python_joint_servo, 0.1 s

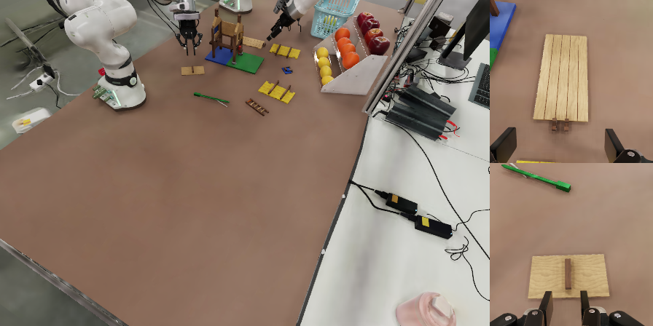R joints -9 -78 99 -131 51 100 103, 78 -161 70, 35 -46 -81, -79 -62 0, 30. L joints 17 39 -50 -119 8 116 129, 342 228 70, -59 -8 -81, -20 98 5, 89. Camera 861 -1141 862, -23 53 -82, 88 47 6
right.servo_j([-0.150, -1.358, 1.730, -2.287, 0.882, 1.746, 1.790])
right.gripper.move(0.030)
left.servo_j([0.295, 0.677, -0.871, -2.077, 0.136, 2.024, 2.258])
left.gripper.move(0.089)

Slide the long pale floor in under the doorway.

left.servo_j([0.310, 0.702, -0.877, -2.093, 0.149, 2.072, 2.307])
